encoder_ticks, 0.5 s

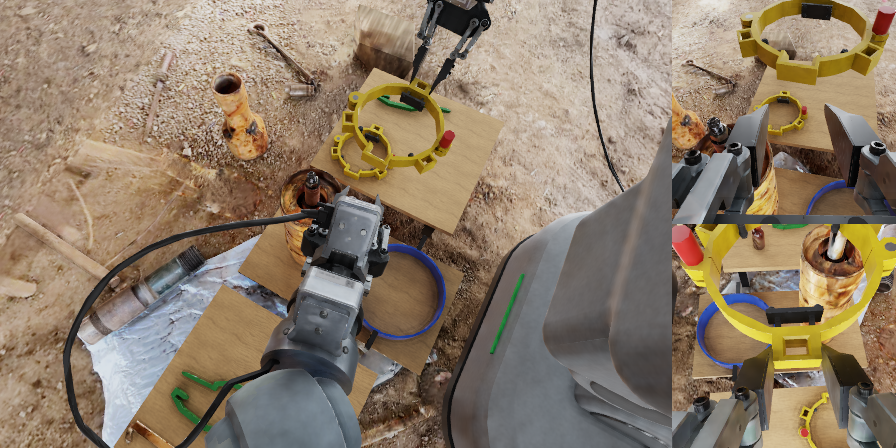R joints 16 3 -60 118 41 -15 -57, 337 -178 466, 7 66 -75, 100 -3 7, 30. L joints 68 -27 -20 -129 -38 23 43, 328 40 488, 22 -86 -46, -97 -22 -6, 36. Camera 255 238 917, 18 -32 -93, -87 -49 0
2234,2085,1371,3394,2519,1882,1395,30,2826,1742,1821,581,1619,2307,2535,36

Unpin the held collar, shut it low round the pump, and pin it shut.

2194,2319,1455,3300,2525,1770,1444,0,2795,1746,1843,588,1610,2307,2535,36
